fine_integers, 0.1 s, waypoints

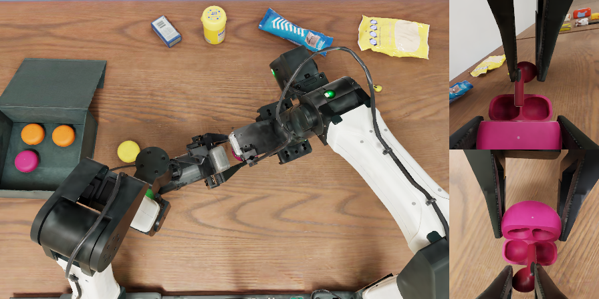R 300 -46 170, 8 37 -92, 90 38 23, 15. L 298 -10 138, 37 -93 -2, -91 -35 -23, 49. Camera 31 31 906, 33 -1 -94, -1 -100 1
29964,-4599,16998,-15860,-24942,-5502,1525,29824,-981,13798,14168,-12244,16237,4904

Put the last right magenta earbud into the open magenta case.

29824,-4507,16818,-16040,-24708,-5461,1044,29831,-1040,13912,14167,-12342,16184,3790
